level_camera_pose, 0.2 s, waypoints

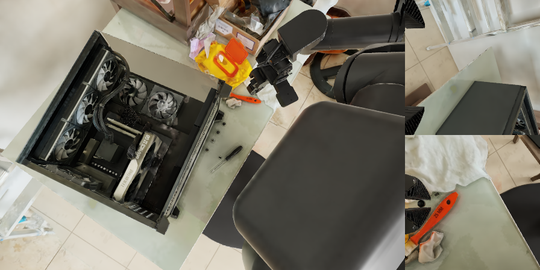R 193 845 344, -5 100 1, -88 -4 -47, 10. L -352 632 -365, -37 58 72, 89 0 46, 105. Camera 897, 0 98 20, 100 0 0
R548711336495600501412496453010 L412658159463558572589500546105

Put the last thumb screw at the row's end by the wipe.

R541710320483598504439493421000
